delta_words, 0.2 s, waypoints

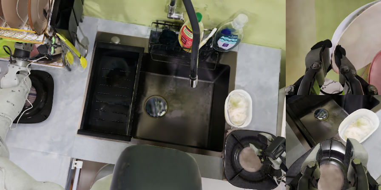R 398 1015 73, -61 49 62, 72 1 70, 40. L -429 982 520, 23 -27 93, 14 96 24, 4. Camera 1166, 0 97 23, 100 0 0

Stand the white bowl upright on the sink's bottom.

R right 0 tipaway 0 close 1 L left 4 up 20 near 10 tipaway 6 tipright 1 close 4
